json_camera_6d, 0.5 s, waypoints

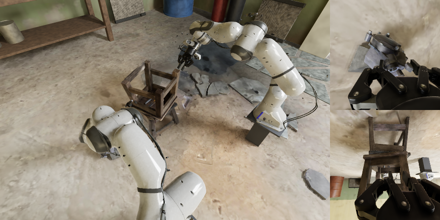R 122 -327 1352, -52 85 6, 75 49 -44, 34. L -434 232 1256, -34 51 79, -74 -66 11, 74. Camera 1214, 0 -67 -74
{"right": {"position": [0.122, -0.327, 1.352], "rotation": [0.407, 0.189, 0.894, 0.749, 0.492, -0.445], "gripper": 0.034}, "left": {"position": [-0.434, 0.232, 1.256], "rotation": [-0.581, 0.550, -0.600, -0.739, -0.665, 0.107], "gripper": 0.074}}

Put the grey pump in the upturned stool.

{"right": {"position": [0.122, -0.327, 1.351], "rotation": [0.407, 0.188, 0.894, 0.749, 0.492, -0.445], "gripper": 0.034}, "left": {"position": [-0.437, 0.202, 1.228], "rotation": [-0.583, 0.548, -0.599, -0.732, -0.675, 0.095], "gripper": 0.033}}
